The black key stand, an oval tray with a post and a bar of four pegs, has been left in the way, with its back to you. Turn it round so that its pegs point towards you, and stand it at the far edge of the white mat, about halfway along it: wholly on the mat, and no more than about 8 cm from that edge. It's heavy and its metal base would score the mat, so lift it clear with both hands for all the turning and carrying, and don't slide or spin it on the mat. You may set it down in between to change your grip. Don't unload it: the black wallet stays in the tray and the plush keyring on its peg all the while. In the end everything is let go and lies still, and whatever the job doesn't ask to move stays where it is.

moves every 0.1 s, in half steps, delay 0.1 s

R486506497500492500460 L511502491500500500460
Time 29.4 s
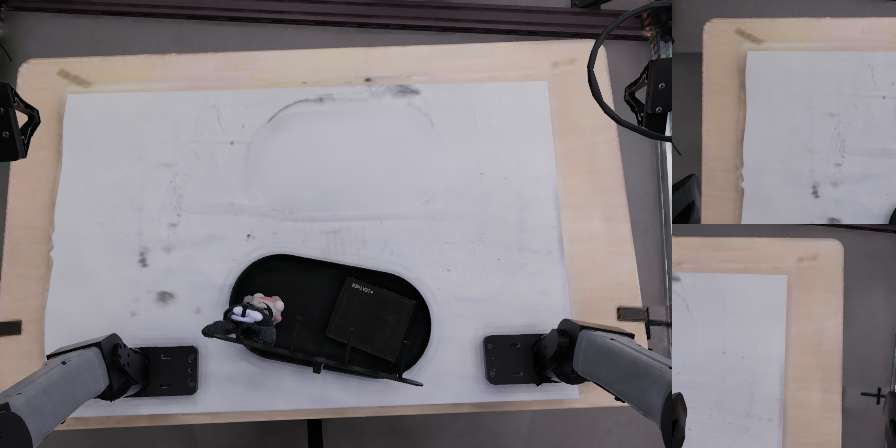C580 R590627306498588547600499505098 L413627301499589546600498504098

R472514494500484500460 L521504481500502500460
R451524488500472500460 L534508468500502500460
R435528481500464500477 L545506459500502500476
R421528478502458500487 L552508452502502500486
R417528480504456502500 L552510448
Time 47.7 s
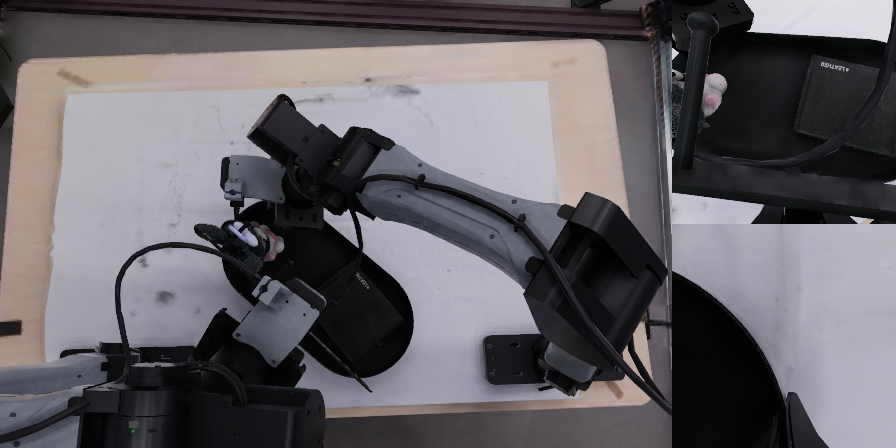C580 R481685294452588505508499600005 L485654252530585543578504438010

R555508542498544498496 L501514538492558497490
R560510536498544498496 L505514538492562495490
R562510534496544498496 L507514537492562495490
R562510529496544496496 L509512537492564493490
R562508527496544496496 L509512537492564493490
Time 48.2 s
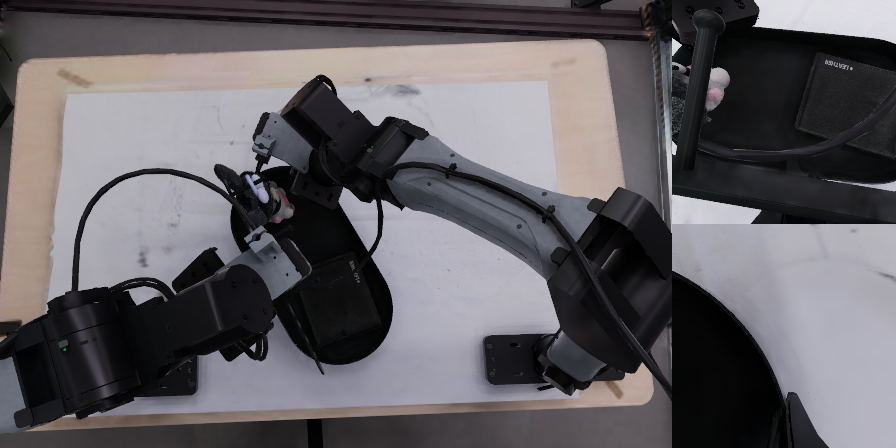C580 R490686305455587520540499592004 L481655264538587531556505417010

R565508521496544496496 L511512537491566491490
R569510517496544496496 L515512537491568491490
R569508515496544496496 L519510537491568489490
R563502513496544500496 L521502538491568485490
R558498508496542502496 L522498536491568485490
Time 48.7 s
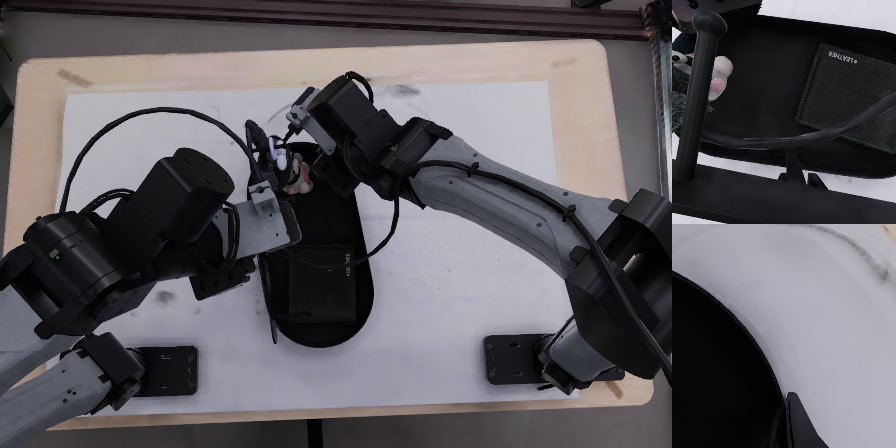C580 R502688311467588534569498573004 L478658276543589516528504404010

R554498506496540502496 L522496532491566483490
R544498501498532502496 L523496522489558483490
R534496496498524502496 L521498512489550481490
R523500494498514502496 L522500498489540481490
R515502491 L523504488489530479490
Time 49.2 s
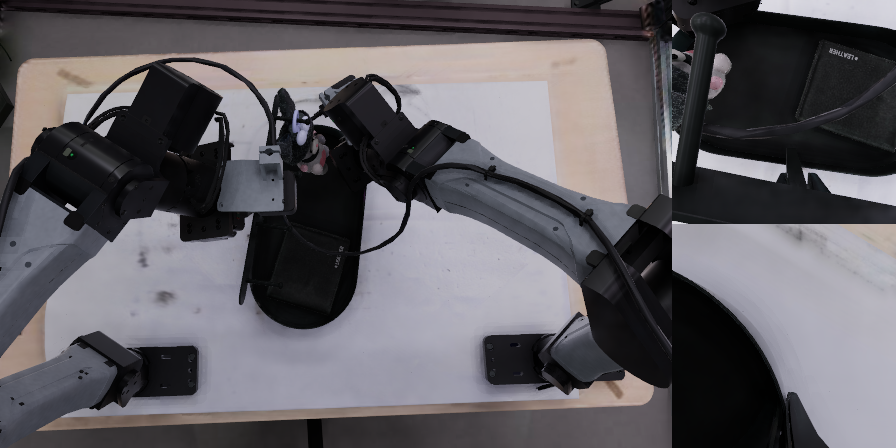C580 R510689313476588542585498552004 L478658286543590504501504400010

R509514491 L525512482487522479490
R505524488498494500496 L526520478487518479490
R505532488498490500496 L526528478487516479490
R503536490498488498496 L524534478485514479490
R499538490498486498496 L524534476485512479490
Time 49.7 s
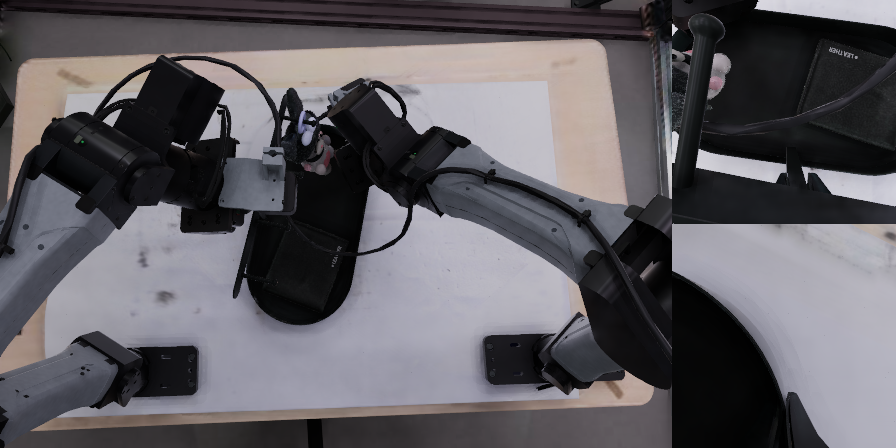C580 R512691313478588543588499548005 L478662286543590503496506400010

R497540492498486500496 L522534475483510479490
R495540492496486500496 L522532475483510479490
R493536491496484500496 L522528475483508479490
R493530491496484500496 L520520475483508481490
R495530490494484500496 L520520473483508481490
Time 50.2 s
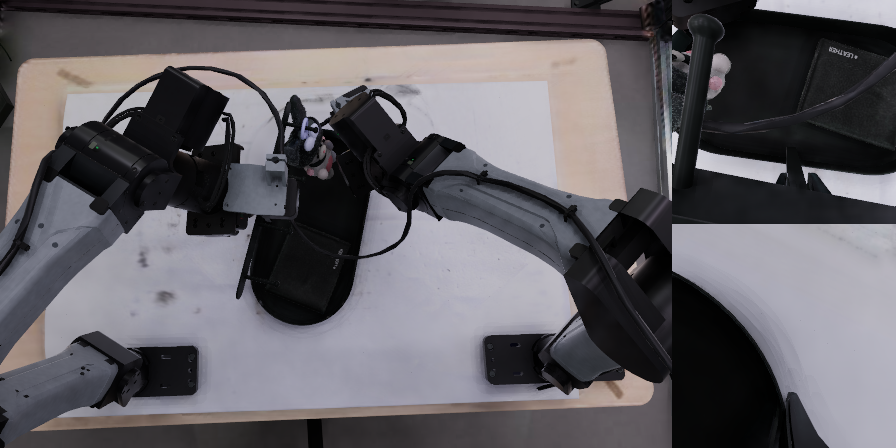C580 R512695313479588542588498548005 L478666286544590503496505400010

R495534488494484500496 L520524473481510481490
R495538488494486500496 L520526473481510481490
R497540488494486500496 L520528473481510481490
R497536490496486500496 L520526475483510483526
R497532492498486500496 L520524477483510483526
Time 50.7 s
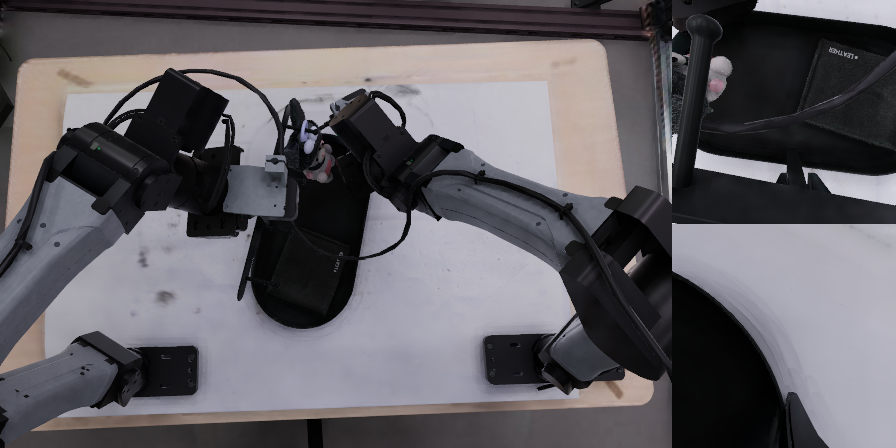C580 R512697311478589539588500548005 L478667286544590502496504400015

R494528496498486500496 L520522477483508483520
R488520499502486500496 L526518472481510479500
R488520499502486500496 L530516470480510476500
R488520499502486500496 L532516470480510476500
R488520499502486500496 L532514470480510474500
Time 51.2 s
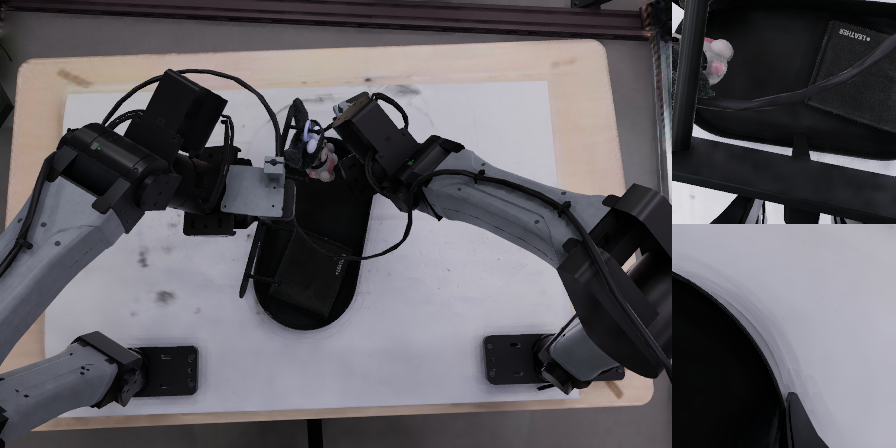C580 R513698311479590538588500548005 L476668287541591504496506400035

R488520499502486500496 L532514470480508474500
R488520499502486500496 L532514470478508474500
R490518499502486500496 L534514470480508474500
R490518497502488500496 L534512470480508474500
R490520497502488500496 L534512470480508474500
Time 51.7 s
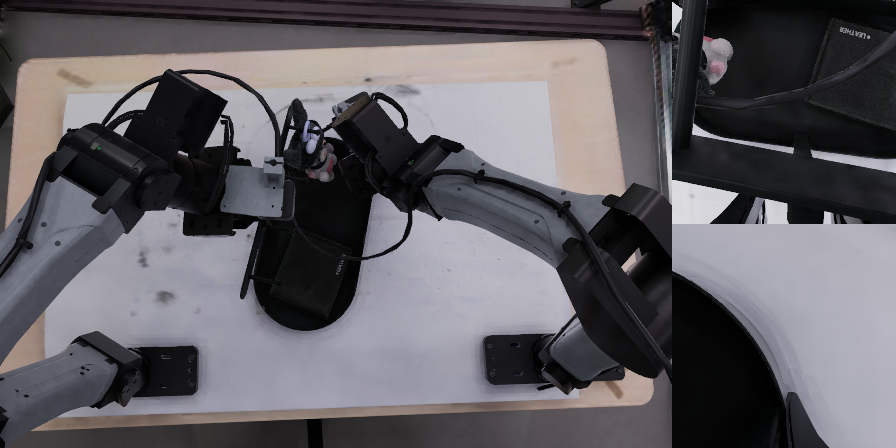C580 R513698311478590538587500549005 L476668287541591504496506400035

R492520497502488500496 L534512470480510474500
R492520499502488500496 L534512470480510474500
R492518499502488500496 L534512470480510474500
R492520497502488500496 L534512470480508474500
R492520497502488500496 L534512470480508474500
R492520497502488500496 L536508471480508474500
R492518497502488500496 L538502475482508473500
R492520497502488500496 L536502475480508472500
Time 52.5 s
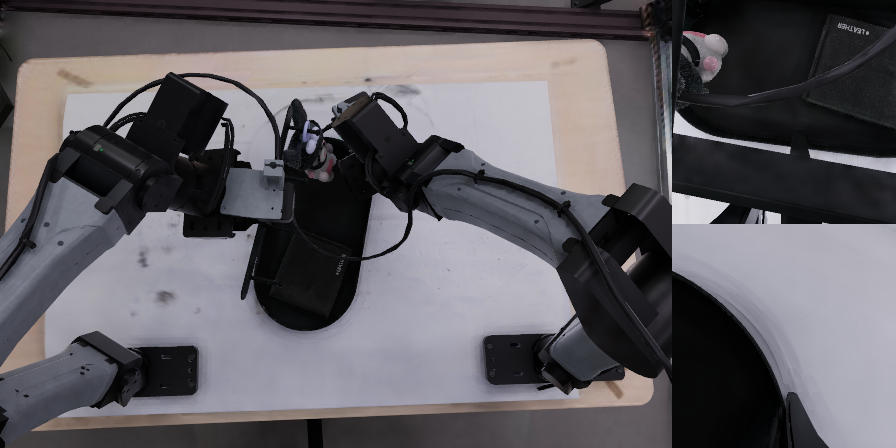C580 R513698311478590538587500549004 L476669286540591503495506400035

R492520497502488500496 L536502473480508472500
R492520497502488500496 L536502473480508474500
R492520497502490500496 L538502471480510474500
R492518497502490500496 L538502471480510474500
R492520497502488500496 L538502471480510472500
R492520497502490500496 L538502471480508472500
R492520497502490500496 L538502471480508474500
R492520497502490500496 L538502471480508474500
R494520498502490500496 L538502471480508472500
R494520498502490500496 L538502471480508472500
R492520497502490500496 L538502471480508474500
R492520497502490500496 L538502471480508474500
R492520497502490500496 L538502471480508472500
R494520498502490500496 L538502471480508472500
R494520498502490500496 L538502471480508474500
R492520497502490500496 L538502471480508474500
R492520497502490500496 L538502471480508472500
R492520497502490500496 L538502471480508472500
R494520498502490500496 L538502471480508474500
R494520498502490500496 L538502471480508474500
R492518497502490500496 L538502471480508474500
R492520497502490500496 L538502471480508472500
R492520497502490500496 L538502471480508472500
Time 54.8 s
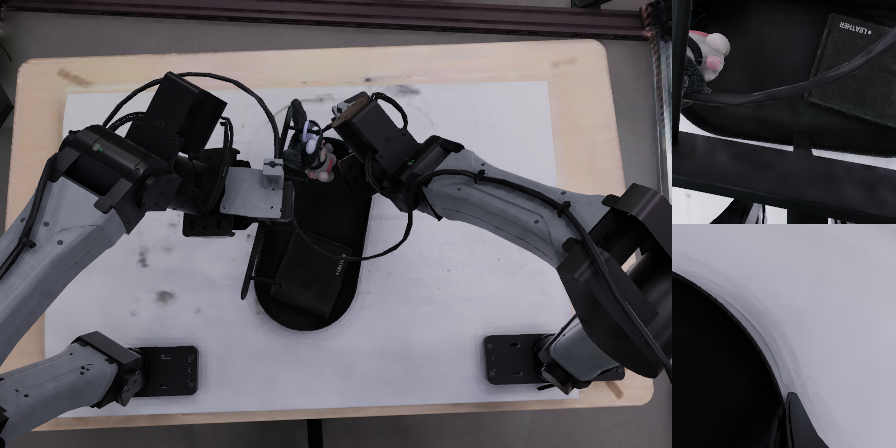C580 R513698311478590538587500549004 L476669287541591503496505400035

R494520498502490500496 L536500473482508475500
R494520498502490500496 L536496475482508475500
R492520497502490500496 L536496475482508475500
R492520497502490500496 L536496475482508475500
R492520497502490500496 L536496475484508475500
R494520498502490500496 L534496474484508475500
R494520498500490500496 L534496474484508475500
R492520497502490500496 L534496474482508475500
R492520497502490500496 L534494474482508475500
R492520497502490500496 L534494474484508475500
R494520498502490500496 L534494474484508477500
R494520498500490500496 L534494474484508477500
R492520497500490500496 L534494474484508477500
R496512498500494500496 L524480476484508477500
R500506500500500500496 L516464477484508477500
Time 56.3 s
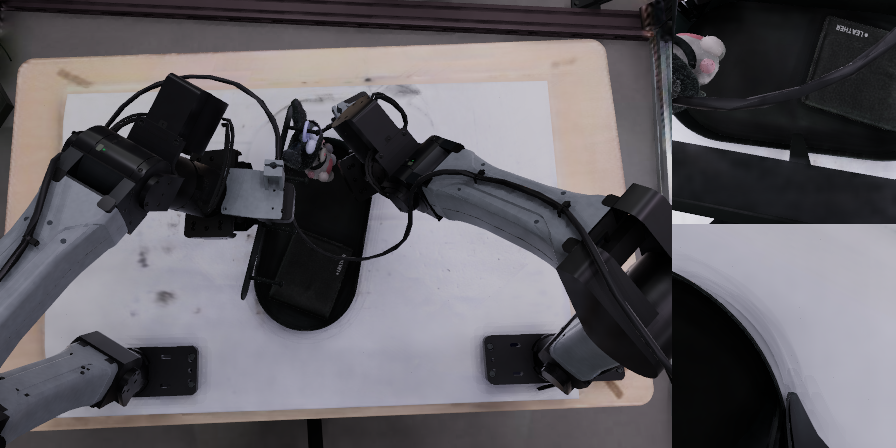C580 R513698311478590538587500549005 L476670286542591502495504400035

R500506500 L499442480484508477500
R500506500 L491420481486508477500
R500506500 L490414475486500477500
R500506500 L493418463486494477500
R500506500 L495424452486484475511
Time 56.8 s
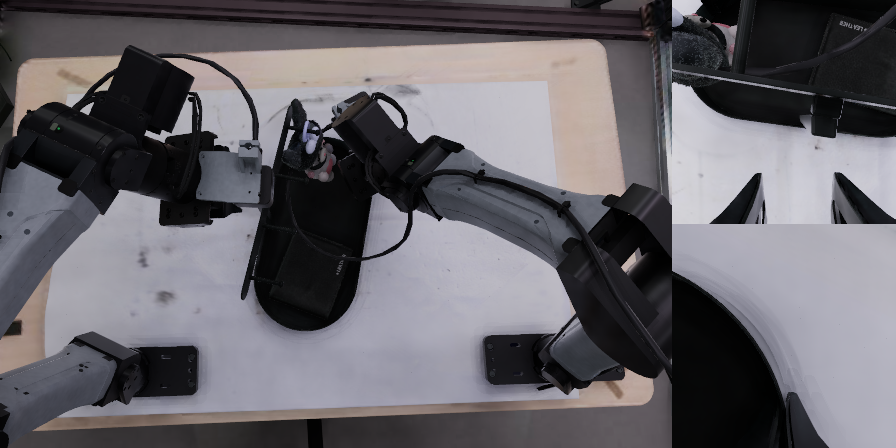C580 R513698311478590538587500549005 L470660288542591503499504400035

R500506500 L500428450486476475511
R500506500 L506432450488466475506
R500506500 L509438455488460475500
R500506500 L515448457490456475500
R500506500 L519458457490452477500
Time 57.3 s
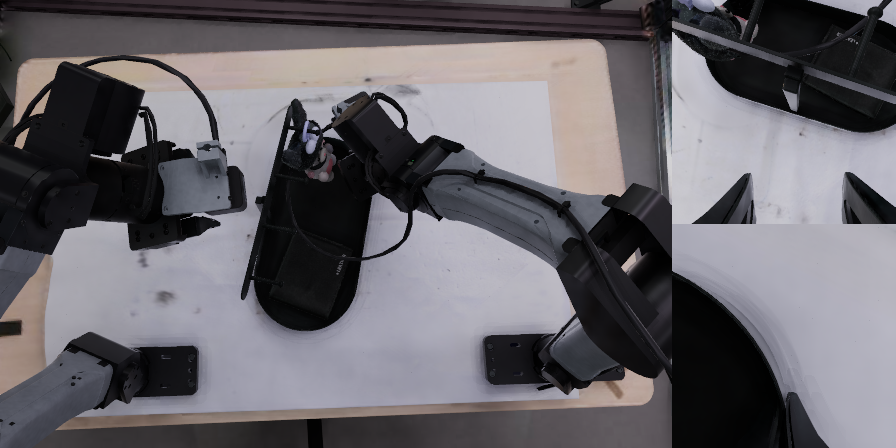C580 R513698311478590538587500549005 L465649282545588515521506402045

R500506500 L523470456489450479500
R500506500 L525480460489448479500
R500506500 L527484466491444479500
R500506500 L528486470491442479500
R500506500 L530488474494440477500
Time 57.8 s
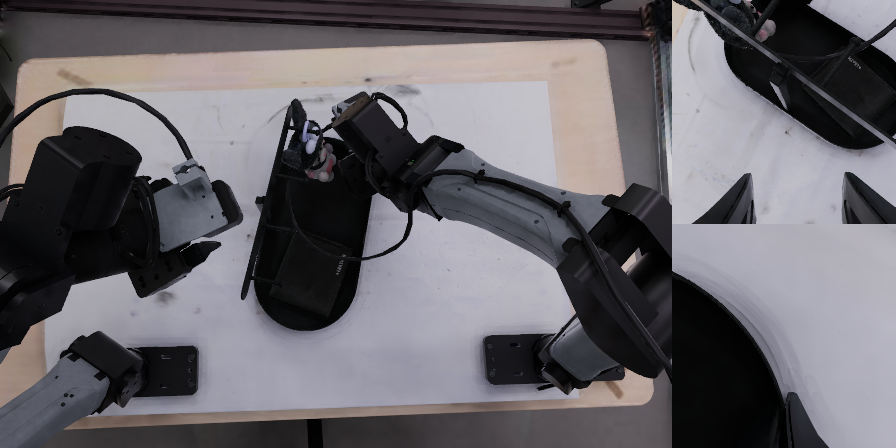C580 R513698311478590538587500549005 L466645274541586530549507413045

R500506500 L530490476494438477500
R500506500 L528494478496438478500
R500506500 L528496480496436478500
R500506500 L525500482496436478500
R500506500 L521502483498436478500
